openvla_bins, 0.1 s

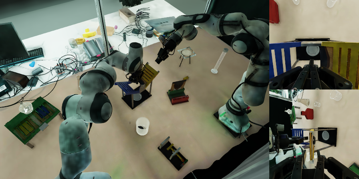R 173 -209 1251, -63 76 15, 45 20 87, 34. L 16 -52 1242, 4 58 81, 77 -54 34, 0. Camera 1154, 0 -60 -80

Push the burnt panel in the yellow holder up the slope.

127 129 128 128 128 128 98 128 129 130 128 128 128 0
